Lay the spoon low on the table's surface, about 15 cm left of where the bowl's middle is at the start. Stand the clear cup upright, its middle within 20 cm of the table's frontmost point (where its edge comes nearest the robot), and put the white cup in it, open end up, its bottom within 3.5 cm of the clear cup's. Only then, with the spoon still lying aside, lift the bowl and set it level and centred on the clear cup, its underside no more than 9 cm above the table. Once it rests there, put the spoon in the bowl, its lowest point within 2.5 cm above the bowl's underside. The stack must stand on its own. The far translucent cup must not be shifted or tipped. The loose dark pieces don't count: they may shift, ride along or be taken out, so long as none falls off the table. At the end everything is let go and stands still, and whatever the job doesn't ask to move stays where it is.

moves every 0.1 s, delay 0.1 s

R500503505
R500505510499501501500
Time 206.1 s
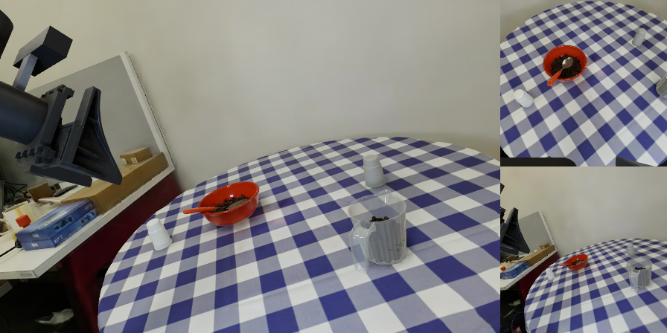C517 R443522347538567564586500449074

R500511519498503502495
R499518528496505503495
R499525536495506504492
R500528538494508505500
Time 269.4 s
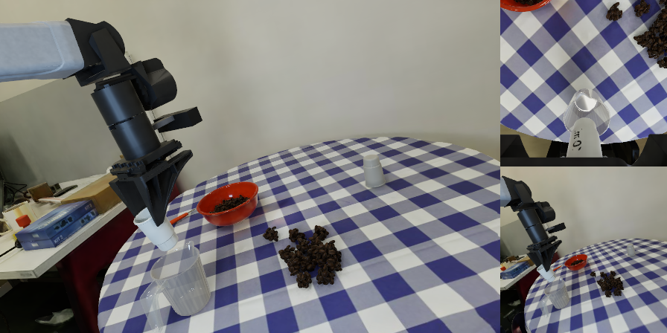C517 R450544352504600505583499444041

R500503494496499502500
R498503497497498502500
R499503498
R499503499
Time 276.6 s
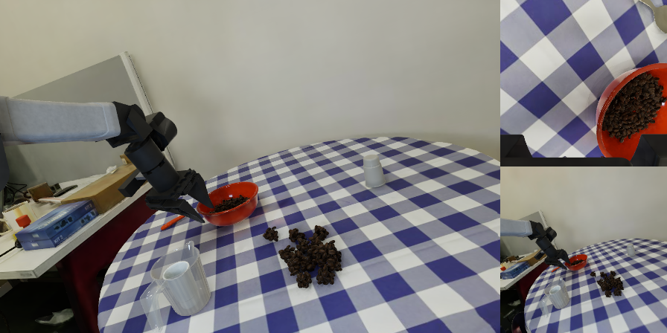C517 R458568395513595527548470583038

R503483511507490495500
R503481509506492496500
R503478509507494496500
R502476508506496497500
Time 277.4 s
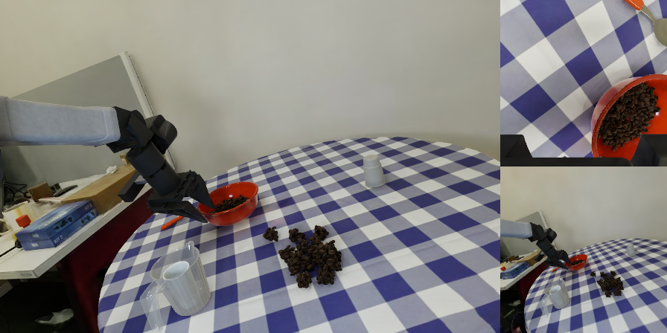C517 R458568397513594531541466585038

R502484503503499498500
R501492502
hold
R500504500
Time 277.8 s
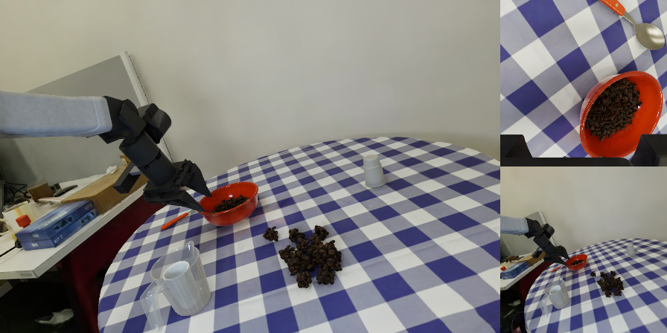C517 R458563399514593535539462584038

R500504500
R500504500
R500504500
R500503500
R500504499
R499505499
R499506498
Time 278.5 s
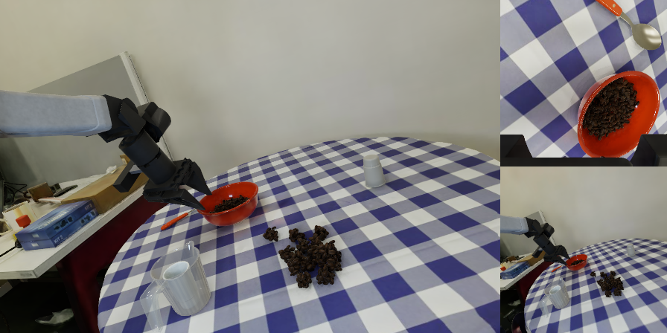C517 R458562399514592536538461584038

R499506498
R500510500
R501513502
R501521505
R502525507500499501500
R502520507
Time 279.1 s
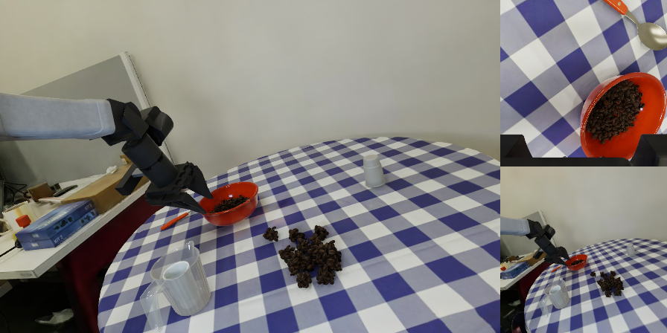C517 R458565399514593534539463585038

R503517509
R502515509
R502516509
R502516508
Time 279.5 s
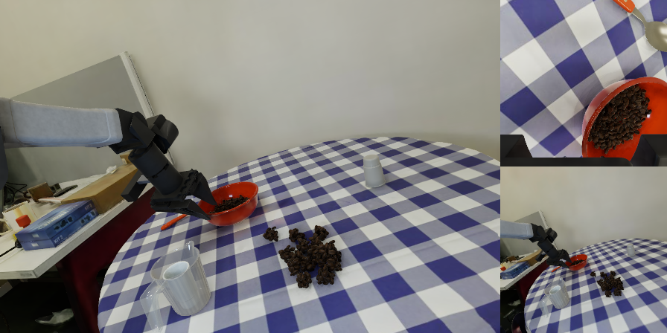C517 R459570400513593534539464585038

R502511507
R503508508
R503507509
R503508510
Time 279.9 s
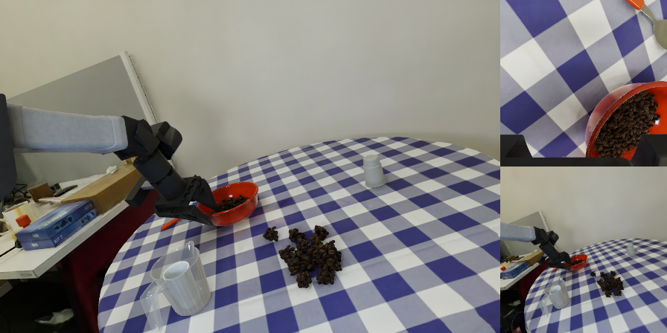C517 R459573401513593533539464585038

R502511509
R502509507
R501506505
R501503505
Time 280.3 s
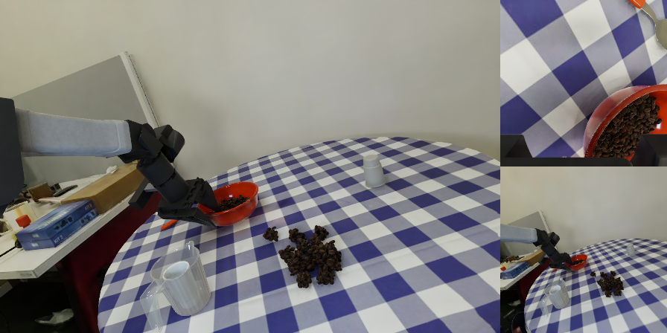C517 R459576402513593534539464585038

R501501505
R501501505
R501501505
R501502504
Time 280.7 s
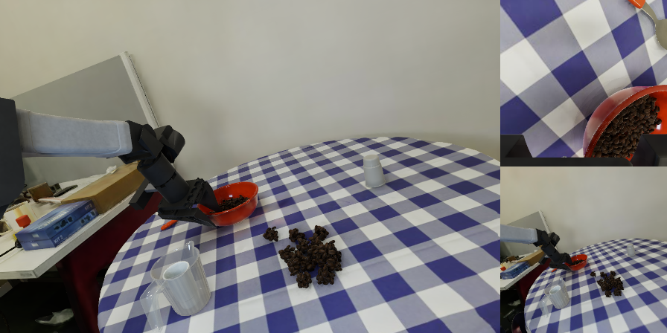C517 R459576403513593534539463585038

R501502502
R500502501
hold
R500502499
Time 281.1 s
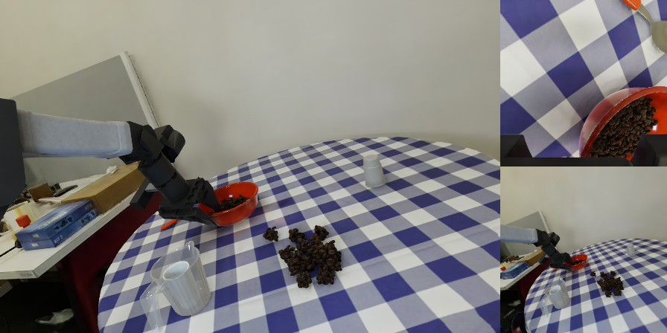C517 R460576404514592536538462584038

R500502499
R500502499
hold
hold
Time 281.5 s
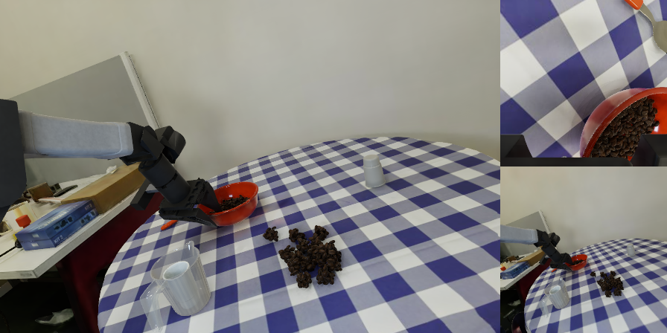C517 R460576404513593535538462585038

hold
hold
R500499499500500500461
R500499499500500500461
R499499499500500500475
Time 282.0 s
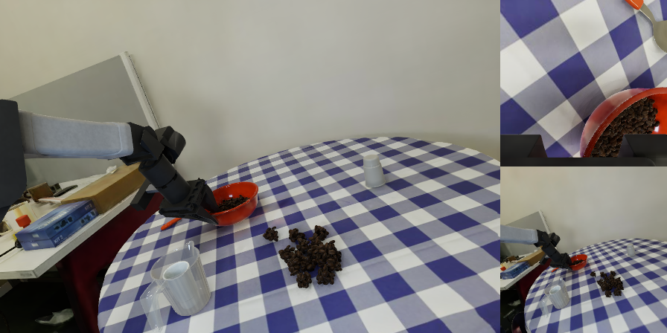C517 R460576404513593535538462585015

R499499500500500500493
R500499499500501499493
R501499499500501499493
R500495499
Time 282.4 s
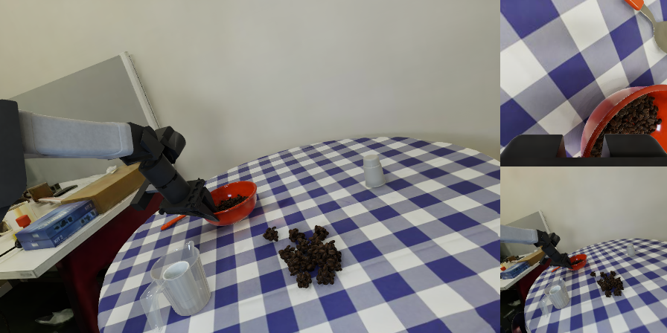C517 R460576404513593535538462585006

R500491499
R500481498
R500472497
R499460493
R498450491
R498440489503502499493
R497430486505502498493
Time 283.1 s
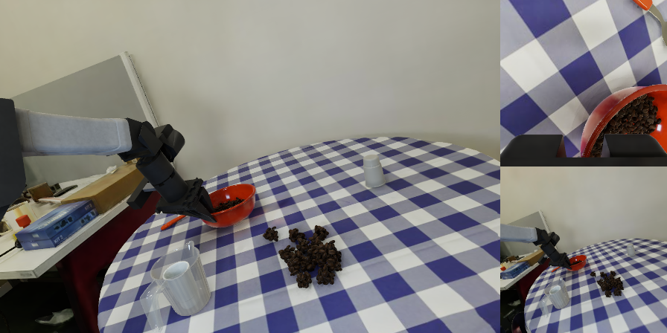C517 R458575400511595530538468587006

R498422485507503497493
R497420484508503497493
R496428479507504497493
R495439474505504498493
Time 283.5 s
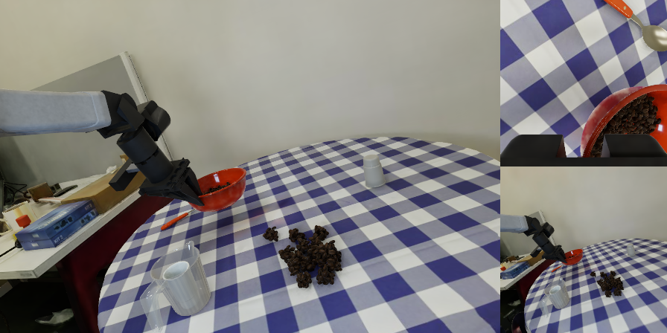C517 R457559396512594532539466586006

R493454467503505498493
R493462463502505498493
R492470459503506498493
R494472459505506497493
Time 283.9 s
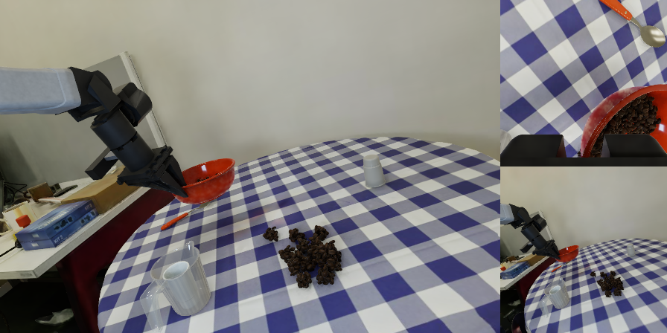C517 R453550386511595530541468586006

R496473460506507496493
R499472463508507495493
R501473466510507494493
R501475465510507494493
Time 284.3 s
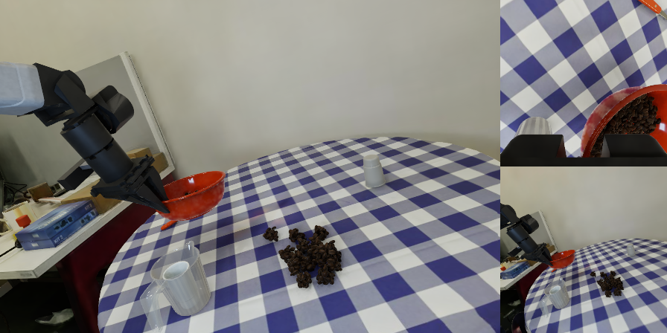C517 R448549370510596526544472585006

R500476465509507494493
R500477466509508494493
R500480466508507494493
R499483465508507495493
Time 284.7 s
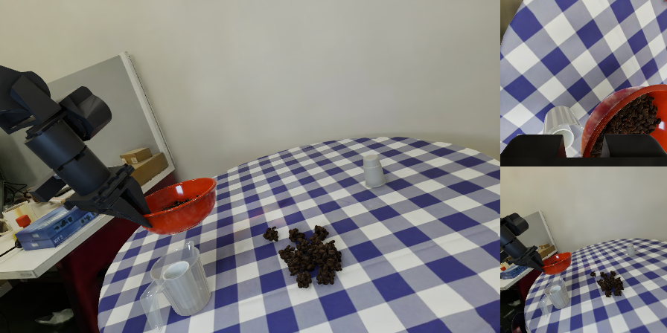C517 R445548357512595527547470583006

R502484477507506495493
R503486480507505495493
R503488483507504495493
R502491479506504495493
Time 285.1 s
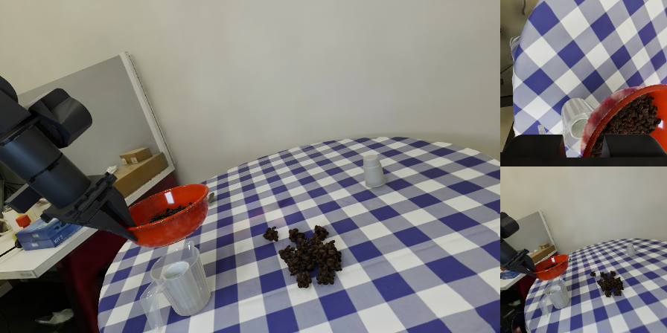C517 R443547348514595529550468581006

R503489484505503496493
R505488489506503495493
R505488492506502495493
R504490490505502496493
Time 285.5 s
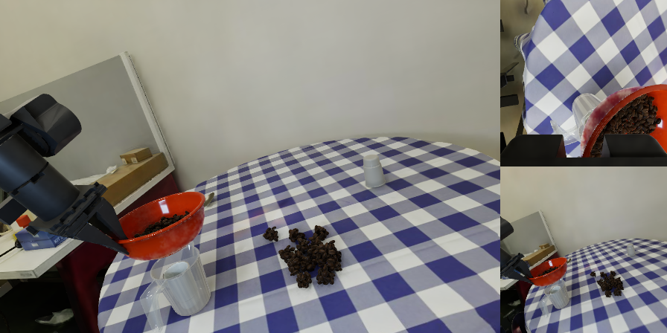C517 R442548341514595529551468580006

R504489491505502496493
R505489493505502495493
R504490493505501496493
R504491494505501496493
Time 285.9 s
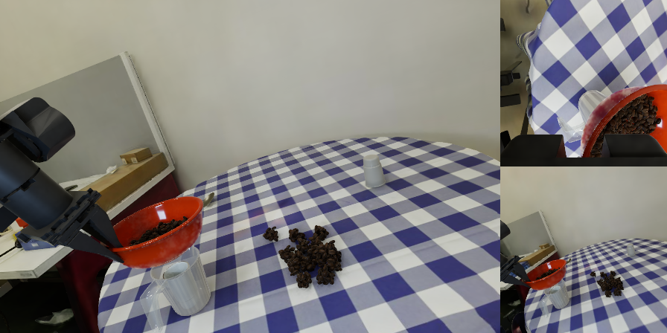C517 R441549338515595528551468580006

R504490495505501495493
R505489499506501495493
R505488502506500495493
R506487504506500495493
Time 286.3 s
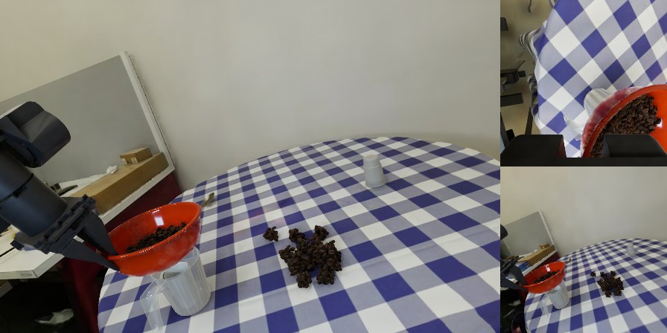C517 R440550335515595528552469579006

R506488504506500495493
R506488503505500495493
R506488503505500496493
R506489503504501496493
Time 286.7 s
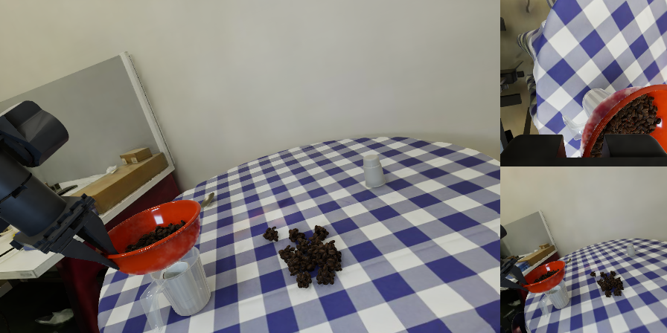C517 R440549336515594530551467579006

R505492503503501497493
R504496502
R502498501
hold
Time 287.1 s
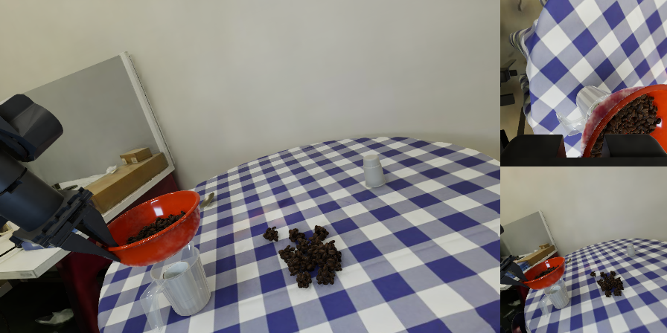C517 R442547336518593532551463578006

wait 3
R501502500
R501505500
R502510500
R501515499
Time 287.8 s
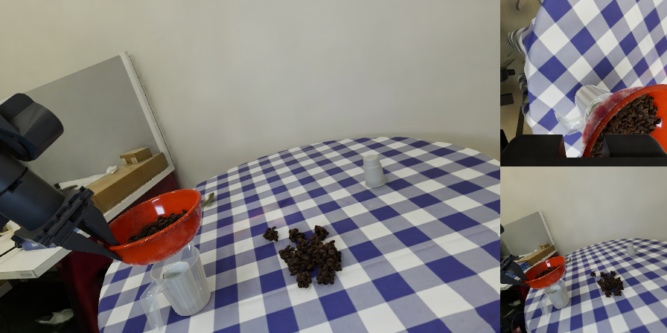C517 R442547337519592533551462577006

R501520498
R500522498
R500519500
R500517502
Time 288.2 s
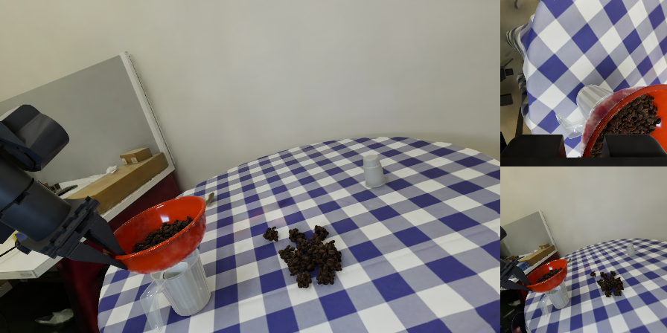C517 R443551336519592533551462577006

R500513502
R499513501
R498512500
R498512499
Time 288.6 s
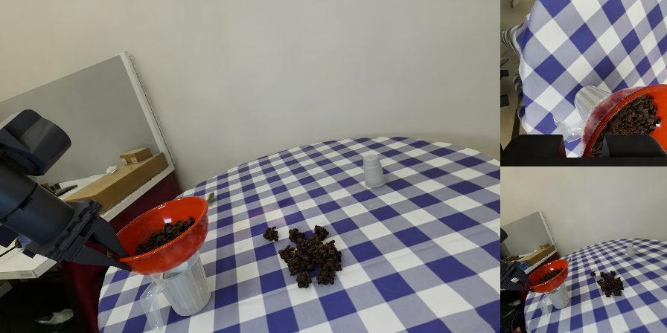C517 R443552337520592535551460576006

R497512498497499502493
R497512498497499502493
R497511498497499502525
R498507498498499501525
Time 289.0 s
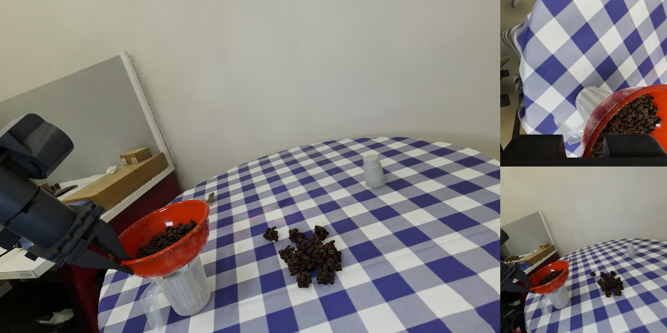C517 R443554336520592534551461577007

R498503500500499501523
R497503497
R496504495
R496504495
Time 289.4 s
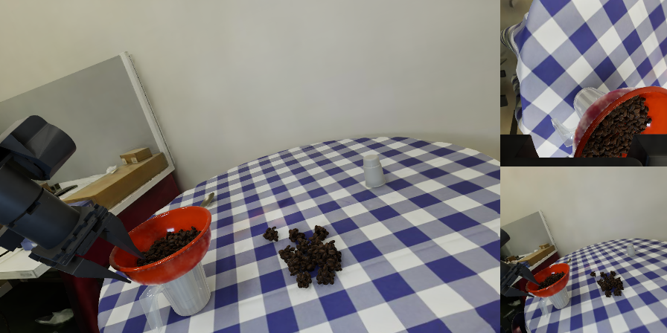C517 R444554337520592535550460577032

R496503496
R496498494
R495492492
R493481490
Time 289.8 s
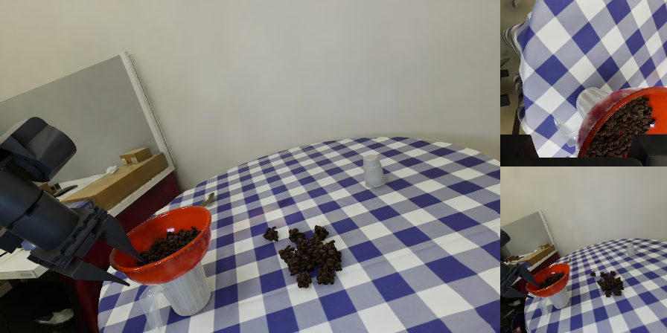C517 R443554336519592533550462577032

R492469490
R490461497504503500500
R488457505506505500500
R484463516509509502500
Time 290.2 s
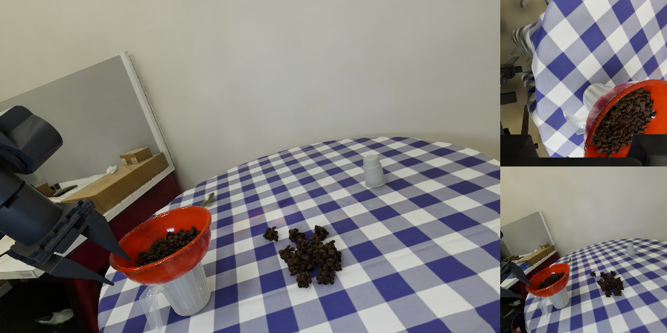C517 R441549333519593532551463578032

R480470523510512504500
R480476530512517505500
R481480535512519505500
R483485539513522506500
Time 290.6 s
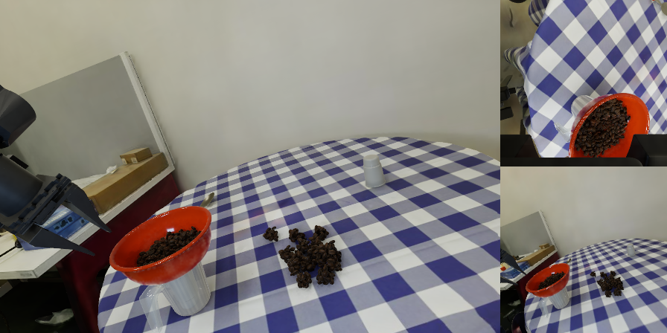C517 R435541341518590539558458570032

R485487542515523505500
R488487546517524505500
R489486550519524505500
R490486552520524505500
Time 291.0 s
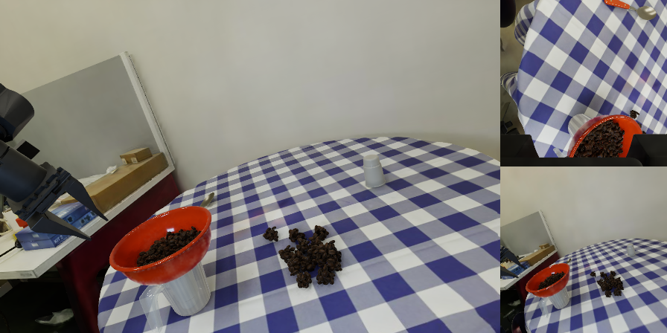C517 R429540352520588544571456555032

R490486553521524505500
R490487554521524505500
R490487555521524506500
R490487555521523506504
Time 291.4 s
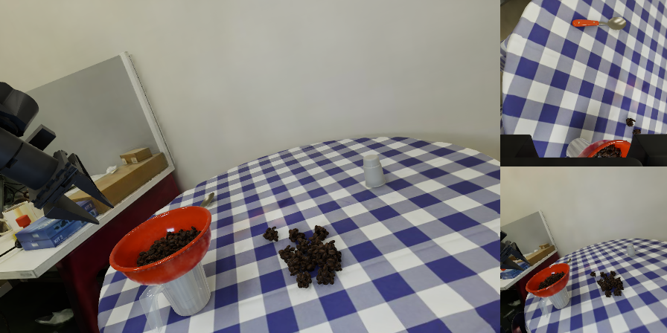C517 R425540366526582551582453534032

R489486554521523506500
R490488553521523506500
R490490553520523506500
R492495553520523506500
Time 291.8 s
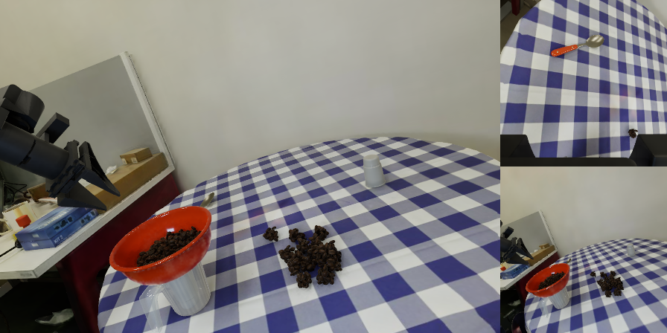C517 R422539381532576557588454511036

R494498552520523506500
R495500552520522506500
R496501552520522505500
R496501553520521505500
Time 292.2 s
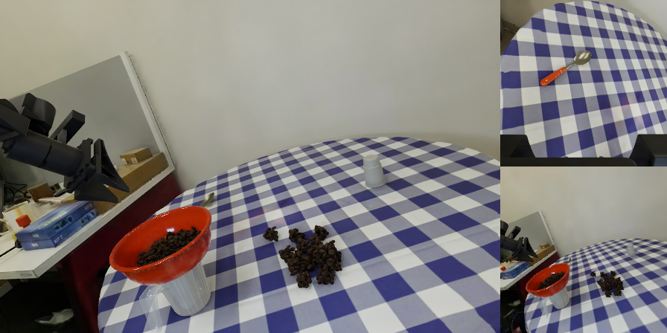C517 R420543394540570560590459487036

R495501552520521506500
R495502552520521506500
R495502551520521506500
R495503550520521506500
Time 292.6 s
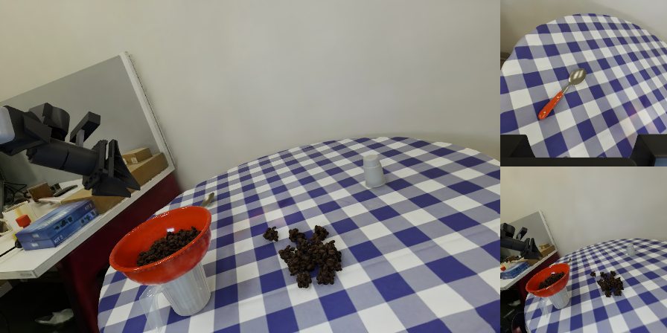C517 R419547409548563561588466466036

R495504549519521506500
R495507545519521506500
R495511540517520506500
R496521528515519505500
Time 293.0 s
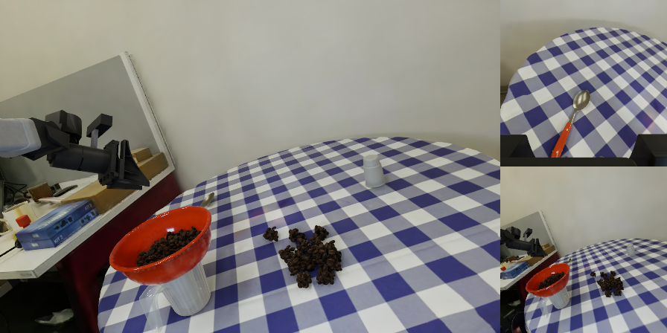C517 R419550425556555562581478446036

R497528521513518505500
R498532511511517505500
R498529510512515504500
R498521509513512503500
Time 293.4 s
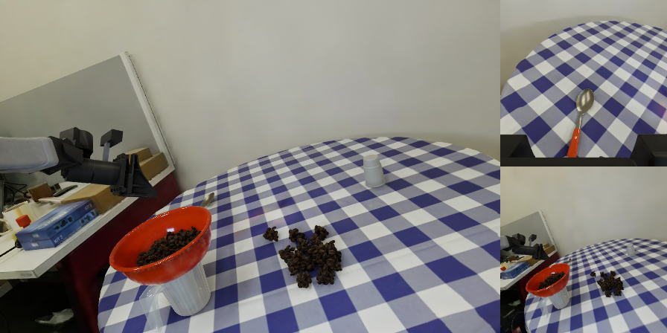C517 R419560429563553557572486433036

R497512509512509502500
R497512508510508502500
R496512508509507501500
R496515506507506501500
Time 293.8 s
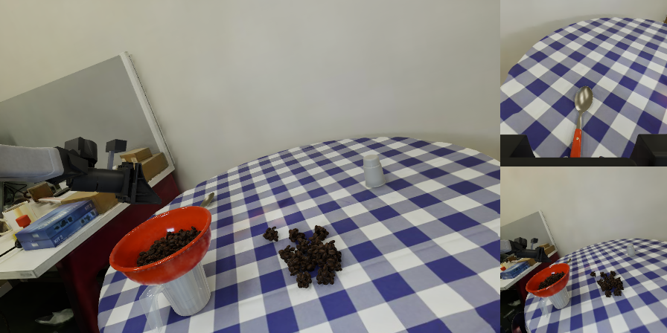C517 R419564430567550556567493426036

R496518504505505501500
R496520503504505501500
R496519503504505501500
R496518502504505501500
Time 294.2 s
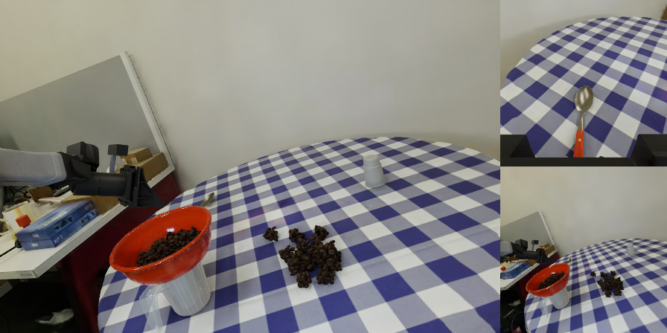C517 R419566431568548555564496424036

R496516502504504501500
R496513502503503500500
R496510503503503500500
R496508503503502500500
